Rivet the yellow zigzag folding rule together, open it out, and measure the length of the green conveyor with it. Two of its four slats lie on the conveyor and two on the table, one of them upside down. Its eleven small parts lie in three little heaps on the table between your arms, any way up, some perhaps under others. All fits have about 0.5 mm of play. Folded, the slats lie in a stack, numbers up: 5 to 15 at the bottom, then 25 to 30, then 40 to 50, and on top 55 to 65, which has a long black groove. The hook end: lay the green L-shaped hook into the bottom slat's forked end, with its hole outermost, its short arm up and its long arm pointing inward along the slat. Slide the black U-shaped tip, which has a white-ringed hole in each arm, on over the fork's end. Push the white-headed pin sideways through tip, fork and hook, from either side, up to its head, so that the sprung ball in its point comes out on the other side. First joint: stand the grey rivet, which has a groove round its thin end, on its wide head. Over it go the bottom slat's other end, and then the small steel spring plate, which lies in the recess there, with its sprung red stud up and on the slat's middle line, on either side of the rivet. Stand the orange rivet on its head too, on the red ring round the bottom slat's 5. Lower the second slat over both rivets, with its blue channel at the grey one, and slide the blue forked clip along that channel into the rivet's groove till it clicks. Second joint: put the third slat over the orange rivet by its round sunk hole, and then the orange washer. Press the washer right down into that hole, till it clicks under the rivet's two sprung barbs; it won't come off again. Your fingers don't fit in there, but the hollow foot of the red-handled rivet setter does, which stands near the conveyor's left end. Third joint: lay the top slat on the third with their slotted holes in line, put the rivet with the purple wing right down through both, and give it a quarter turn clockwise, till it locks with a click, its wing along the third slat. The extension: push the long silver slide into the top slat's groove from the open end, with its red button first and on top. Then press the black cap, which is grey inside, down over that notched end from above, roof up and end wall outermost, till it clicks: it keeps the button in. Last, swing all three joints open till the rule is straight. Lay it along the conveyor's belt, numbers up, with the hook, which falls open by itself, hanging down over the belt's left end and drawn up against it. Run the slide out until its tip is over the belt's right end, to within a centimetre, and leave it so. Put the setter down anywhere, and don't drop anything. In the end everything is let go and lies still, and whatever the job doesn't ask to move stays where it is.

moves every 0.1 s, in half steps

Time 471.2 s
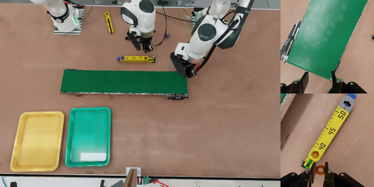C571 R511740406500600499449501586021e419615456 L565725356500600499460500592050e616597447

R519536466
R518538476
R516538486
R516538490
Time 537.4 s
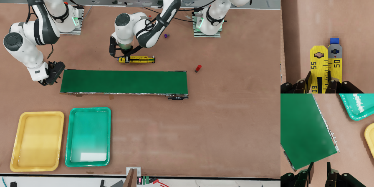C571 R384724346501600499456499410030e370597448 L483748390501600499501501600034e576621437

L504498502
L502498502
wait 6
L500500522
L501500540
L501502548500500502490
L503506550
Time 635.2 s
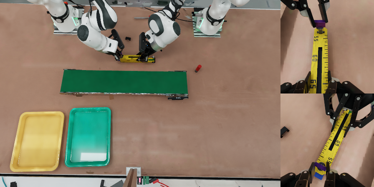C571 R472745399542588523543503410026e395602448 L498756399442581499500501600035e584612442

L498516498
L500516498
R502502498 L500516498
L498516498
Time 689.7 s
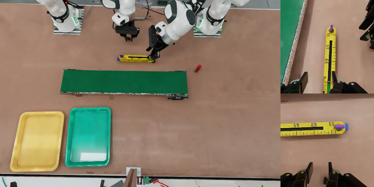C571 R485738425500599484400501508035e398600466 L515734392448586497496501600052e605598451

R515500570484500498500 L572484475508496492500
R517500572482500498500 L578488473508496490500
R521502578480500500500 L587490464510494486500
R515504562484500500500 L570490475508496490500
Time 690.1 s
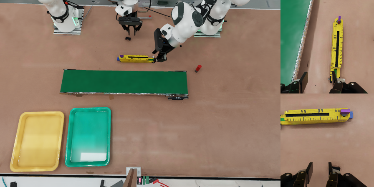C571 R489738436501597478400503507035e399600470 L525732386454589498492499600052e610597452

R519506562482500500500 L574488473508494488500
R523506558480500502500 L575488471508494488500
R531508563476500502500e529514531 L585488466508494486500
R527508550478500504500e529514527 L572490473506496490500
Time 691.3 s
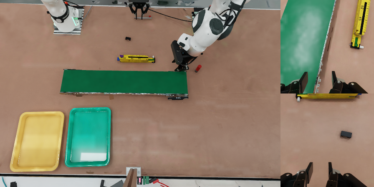C571 R501739469500592461400501502035e407605484 L556730369472596498478496598052e620595452

R543506547474500498500 L567486461506494488500
R545506549472500499500 L569484457506494486500
R549504557470500499500 L579484449506492484500
R543504545474500498500 L565486457504494486500
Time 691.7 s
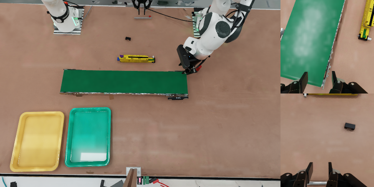C571 R505739479500589455400500501035e411609490 L565728363478597498474496596052e622595451

R547504549472500497500 L569488457504494486500
R549504551472500497500 L573490455504494484500
R553502559470500497500 L583490448504492482500
R547502545474500496500 L567490455504494486500
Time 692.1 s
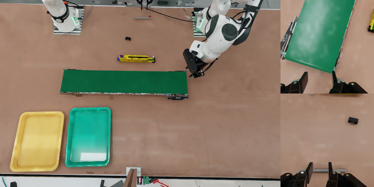C571 R510740490499586448400499499035e415615497 L575727358484599498470497595052e623595451

R549504549474500494500 L569492453504492484500
R549508551474500494500 L575494449506492482500
R551508557472502495500e543572553 L583496444506492480500
R545506545474502494500e537564543 L569500449504494484500
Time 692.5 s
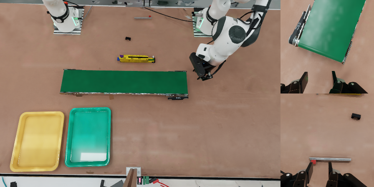C571 R514741500499582443400497498035e419622504 L585724352489599498465498594052e624595450

R543524527478502494500 L565506449504494484500
R538538507480502492500 L559510453504494484500
R536544491482502492500 L555510455506494484500
R530540487482502492500 L549510459506496486500
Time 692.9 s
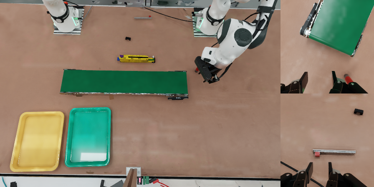C571 R517745504499580440400497498035e422628507 L591723348493600497462500592052e624595449

R526530482484502492500 L543510463506498486500
R524520480486500492500 L537512467504498488500
R522514476488500492500 L531512471504498488500
R520510476488500490500 L530512473504498490500
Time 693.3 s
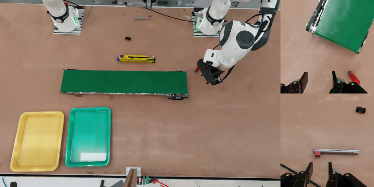C571 R518751503498578438400496499035e425632509 L595723346496600498460501592052e624596447

R520508476490500490500 L528510475504500490500
R520510478490500490500 L524510478504500490500
R518512478490500490500 L522510482504500492500
R518510480490500490500 L518512482506502492500
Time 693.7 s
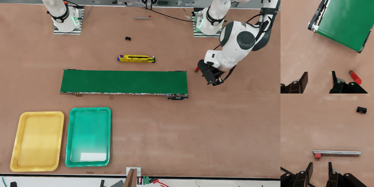C571 R518752501497578438400496499035e425633508 L596723345497600497460501591052e624596447

R516508482490498490500 L518512484506502492500
R516504486490498490500 L518512484504502492500
R516500488490498490500 L514510484504502494500
R514500488490500490500 L508510488
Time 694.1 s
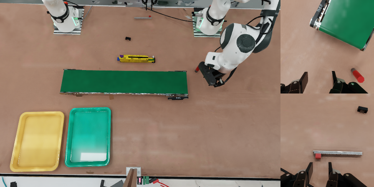C571 R518753501497578438400496499035e426633508 L598724343499600499460501591052e623596445

R514500488490500490500 L502506494
R512500490492500492500
R508502494494500494500 L496496502
R504500496 L498494504
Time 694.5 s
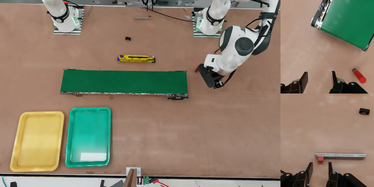C571 R520753499500576435400500499035e426634509 L599725342501600500460500592052e621597443

L500494504
L500494504
R500496502 L500496504
L500496506
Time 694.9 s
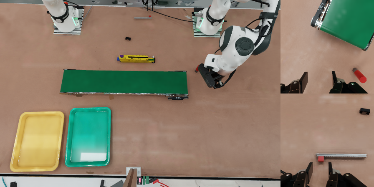C571 R520753499501576435400500499035e426634509 L599725342501600500460500592052e621597443

L498496506
R502496498 L498496506
R502496498 L498496506
L498496506
L498496506
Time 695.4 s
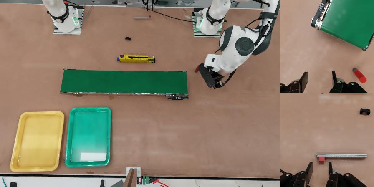C571 R520753499501576435400501499035e426634509 L599725342501600500460500592052e621597443

L498496506
L500498506
L500500506
L500502506
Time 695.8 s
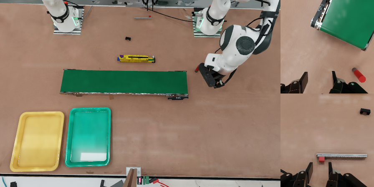C571 R521753499501576434400501499035e426634509 L599724342500600500460500592052e622597443

L500502504
hold
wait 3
R498508492
R500516486
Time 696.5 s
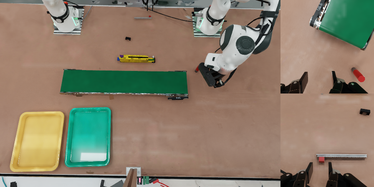C571 R520753499501575434400501499035e426634509 L599724343500600500460500592052e622597444

R500524480
R500530478
R500528484
R502528486
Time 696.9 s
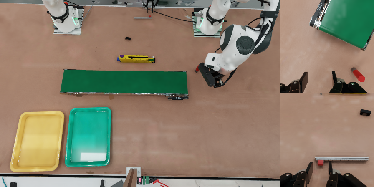C571 R520755496500574433400500500035e427635509 L599724343500600500460500592052e622597444

R502526486
R502524486
R502520488
R502522486
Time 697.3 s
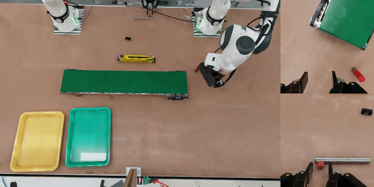C571 R520757495500574433400500500035e427636509 L599724343500600500460500592052e622597444

R500522486
R500520488
R498518490
R498516492
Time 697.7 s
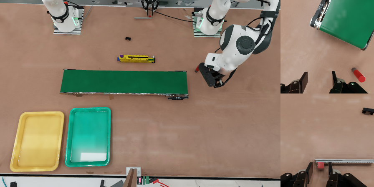C571 R521758494500574433400500500035e428637509 L599724343500600500460500592052e622597444

R498514494
R498512494
R498512494
R498512494
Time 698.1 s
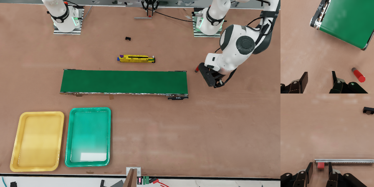C571 R521759493500575434400500500035e428637509 L599724343500600500460500592052e622597444

R498510494
R498504494
R498500498
R498496502
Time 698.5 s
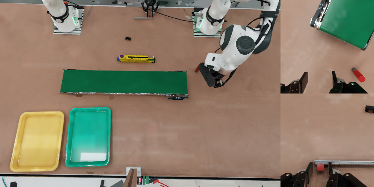C571 R521761492501575434400500499035e428637508 L599724343500600500460500592052e622597444

R496496504
R496494504
R496494504
R496494502
R496494500
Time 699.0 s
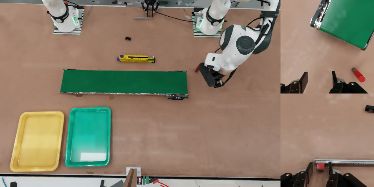C571 R521761493501575434400500499035e428637508 L599724343500600500460500592052e622597444

R496496500
R496498498
hold
hold
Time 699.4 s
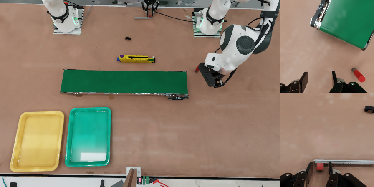C571 R520760493501576435400500499035e428636508 L599724343500600500460500592052e622597444

hold
hold
hold
R502500500
R504502500
R504500500
R504500502
R504500502
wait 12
R500504498
R500506498
R500506500
R500506500
R500506500
R500504500
R500504498
R502504498
R502504498
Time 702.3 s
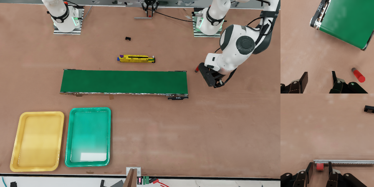C571 R520760493501576435400500499035e428636508 L599724343500600500460500592052e622597444

hold
hold
hold
hold
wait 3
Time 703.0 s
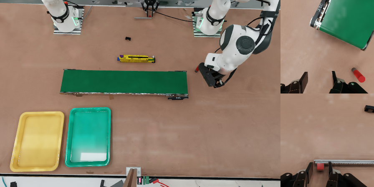C571 R521760493501576434400500499035e428637508 L599724343500600500460500592052e622597444

hold
R500500500500498500465
R500500500500498500465
R500500500500498500467
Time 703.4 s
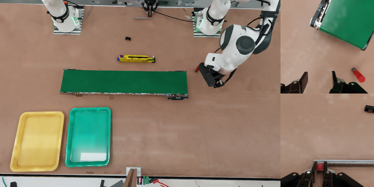C571 R521761493501575434400500499015e428637508 L599724343500600500460500592052e622597444

R500500500500498500484
R500500500500498500486
R500500500500498500486
R500500500500498500486
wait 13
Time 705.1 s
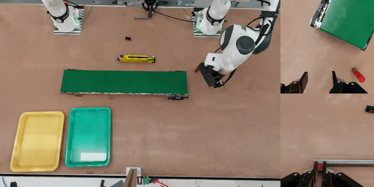C571 R521761493502575434400501498014e428637508 L599724343500600500460500592052e622597444

R496482498500500504490
R496466498502498506490
R496454490504488516490
R494444484506482526490
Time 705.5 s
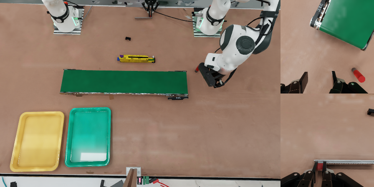C571 R522759492502575434400497493014e428636507 L599724343500600500460500592052e622597444

R490446478511476536490
R486454474513474540490
R484466476517472542490
R482476478517472542490
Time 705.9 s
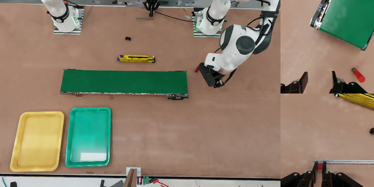C571 R522754487498577437405479477014e429633503 L599724343500600500460500592052e622597444

R480480482519472542490
R478482484519472542490
R480482486521472542490
R480482488521472542490
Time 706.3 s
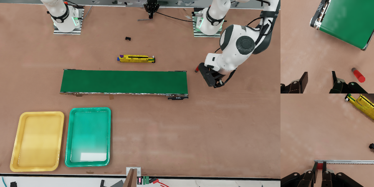C571 R521753481494580440417462459014e430631497 L599724343500600500460500592052e622597444

R482480490523472542490
R484480490523472540490
R488480492525472540490
R490480492525472540490
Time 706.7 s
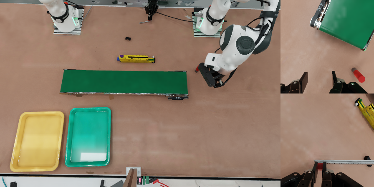C571 R520752477488582444435451442014e431630493 L599724343500600500460500592052e622597444

R492480492525472538490
R494480494527472538490
R496480494527472538490
R496478494527472538490
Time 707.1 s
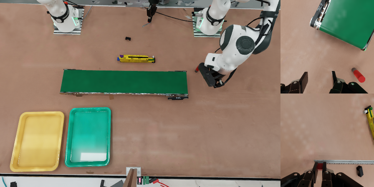C571 R519751472482584449457446427014e433630488 L599724343500600500460500592052e622597444

R498480494529472535490
R498482494529472535490
R498484494531472533490
R498486494531472533490
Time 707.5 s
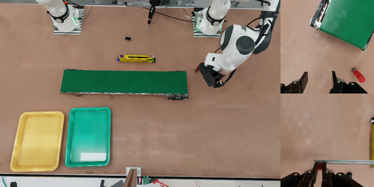C571 R518749468477585453481449416014e434631483 L599724343500600500460500592052e622597444

R500488494531470533490
R502488494531470533490
R504490496533470533490
R504492496533470531490
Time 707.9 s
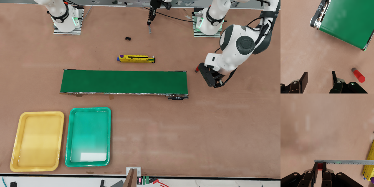C571 R518748464471586458506458410014e435631479 L599724343500600500460500592052e622597444

R506496496535472531490
R506496494535472531490
R506496496535472529490
R508496496535472529490
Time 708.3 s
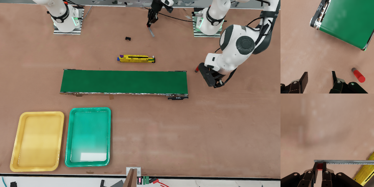C571 R517748459466586463529472408014e437633475 L599724343500600500460500592052e622597444

R508498498535474527490
R508500498535474527490
R508506500534478523490
R508512502534480521490e523544462
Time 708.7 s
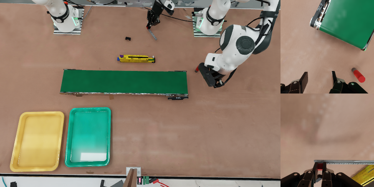C571 R517749456460586467546487412014e439637472 L599724343500600500460500592052e622597444

R508518508526488516490
R508518512520496512490
R510516512514500506490
R510512514510502504490
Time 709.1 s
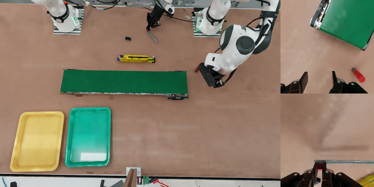C571 R517753455458586471552496414014e441640469 L599724343500600500460500592052e622597444

R510506514508504504490
R512506514508504502490
R512506512508504502490
R512504510508504502490
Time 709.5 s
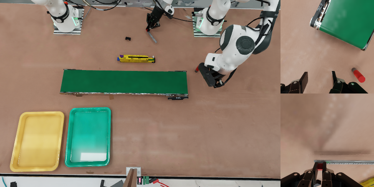C571 R516755456457585471552497415014e441641469 L599724343500600500460500592052e622597444

R514500510508504502490
R514498510508504500490
R514494510508504500490
R514494510508504500490
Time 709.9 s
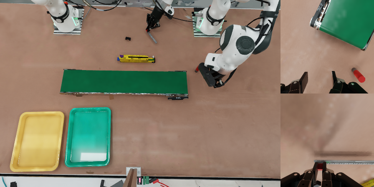C571 R517755456457586471552497415014e441642469 L599724343500600500460500592052e622597444

R514494510508504500490
R510494508506504500490
R504496506504504502490
R500498506
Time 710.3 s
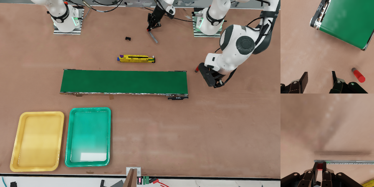C571 R518755456457586473551498414014e442643468 L599724343500600500460500592052e622597444

R498500506
R498502508
R498500506
hold
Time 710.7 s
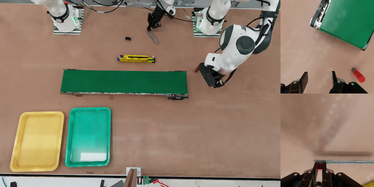C571 R518755457456586474550500414014e442644468 L599724343500600500460500592052e622597444

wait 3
R498504500
R498510498
R498514498
R500520498
R500518498
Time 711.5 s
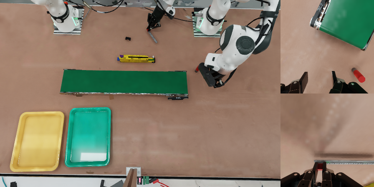C571 R518756457456586474550500414014e442644468 L599724343500600500460500592052e622597444

R502514496
R504510496
R506506496
R508504496
